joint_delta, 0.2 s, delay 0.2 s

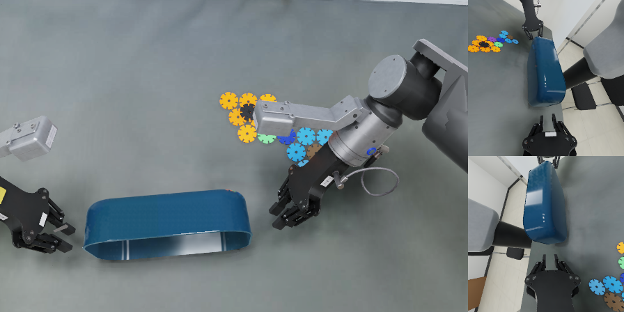R joints 62 43 -86 -80 38 32 80, 294 -76 85, -54 53 -65, 81 11 -58, 21. L joints -49 74 76 -94 -36 16 -79, 252 238 88, -37 -61 -70, -88 -1 47, 23. Camera 173 5 848, 26 -1 -96, 3 -100 2

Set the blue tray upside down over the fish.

R544462427536542467495499 L274440779575411487496501
